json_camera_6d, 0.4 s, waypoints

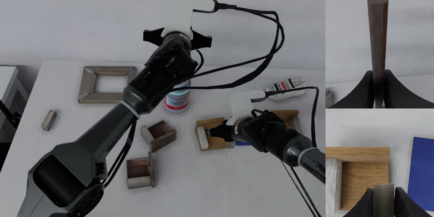R 180 58 784, -8 6 99, 99 -10 9, 16. L 38 -179 679, 9 -46 88, 99 11 -5, 7. Camera 762, 0 -56 -83
{"right": {"position": [0.180, 0.058, 0.784], "rotation": [-0.109, -0.993, 0.055, 0.991, -0.104, 0.086], "gripper": 0.016}, "left": {"position": [0.038, -0.179, 0.679], "rotation": [0.070, -0.882, -0.466, 0.993, 0.105, -0.050], "gripper": 0.007}}

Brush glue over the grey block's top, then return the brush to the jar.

{"right": {"position": [0.176, 0.060, 0.810], "rotation": [-0.104, -0.993, 0.059, 0.992, -0.099, 0.081], "gripper": 0.000}, "left": {"position": [0.034, -0.137, 0.744], "rotation": [0.066, -0.872, -0.485, 0.993, 0.104, -0.053], "gripper": 0.000}}
